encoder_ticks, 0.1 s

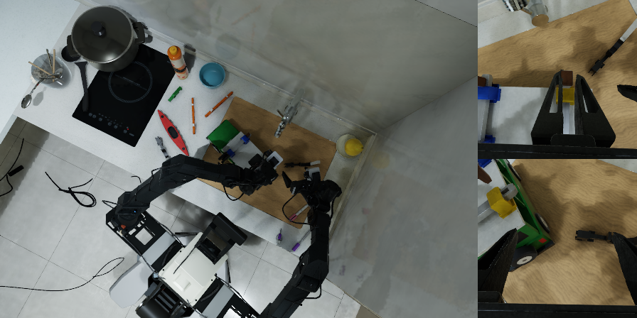R joints 22 111 -105 13 30 -17, 503 -57 146, 33 77 -54, 77 -55 -32, 92. L joints -54 111 -106 10 54 -4, 472 44 204, 77 2 -64, -9 -99 -13, 10. Camera 237 8 1458, 12 10 -99, 65 -76 1
2304,3314,853,2192,2391,1860,92,1439,3311,847,2166,2664,2008,10

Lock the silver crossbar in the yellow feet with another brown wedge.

2304,3314,853,2192,2391,1860,93,1448,3314,867,2140,2656,2016,0
